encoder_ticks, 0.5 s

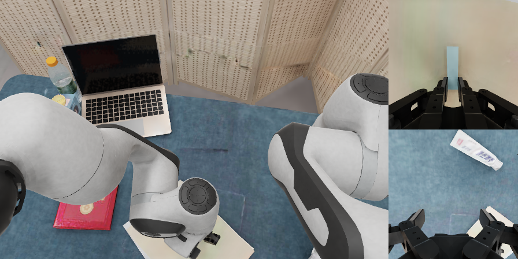R joints -3 -28 1 -156 0 128 44, 367 -266 236, 0 -1 -100, -100 2 0, 85. L joints 21 16 -59 -158 46 161 80, 245 -29 34, 1 0 -100, 45 89 0, 15. Camera 70 -45 903, 50 7 -87, 13 -99 0
2014,1730,2058,278,2043,3499,2554,85,2286,2233,1372,253,2575,3875,2957,15

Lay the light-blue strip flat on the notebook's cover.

2014,1730,2058,278,2043,3499,2554,85,2273,2236,1385,260,2579,3870,2954,0
